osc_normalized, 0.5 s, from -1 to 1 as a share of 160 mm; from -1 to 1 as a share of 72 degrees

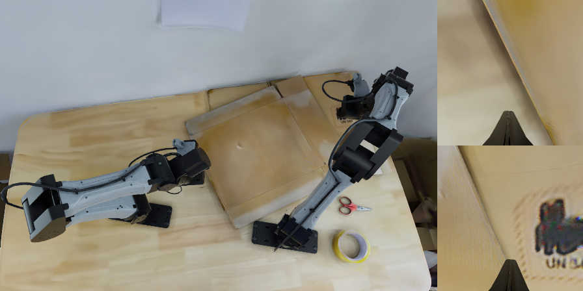R 431 -372 75, 21 33 -92, 17 -94 -30, 0. L 144 73 69, 35 -21 -91, 13 -95 27, 0. Camera -99 -40 970, 36 6 -93, 16 -99 0

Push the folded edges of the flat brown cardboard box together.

[0.001, 0.004, -0.309, 0.133, 0.017, 0.204, 1.00, 0.050, -0.072, -0.239, -0.100, -0.078, 0.277, 1.00]
